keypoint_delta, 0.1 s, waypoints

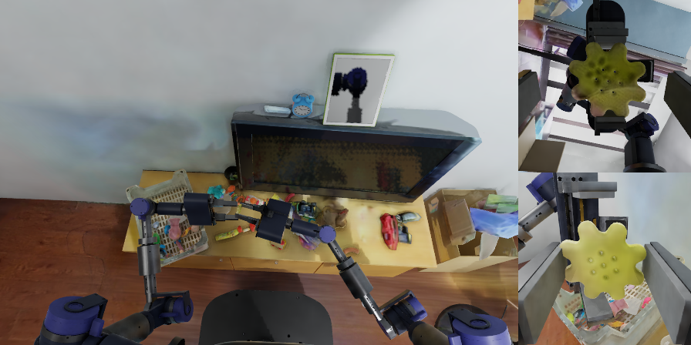R -61 1039 395, -95 5 30, 30 25 92, 43. L -85 1044 395, 100 -1 -4, 0 -97 26, 73. Camera 1436, 0 88 47, 100 0 0

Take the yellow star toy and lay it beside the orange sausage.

R500500500501502503497499493 L499498500501504499501495502
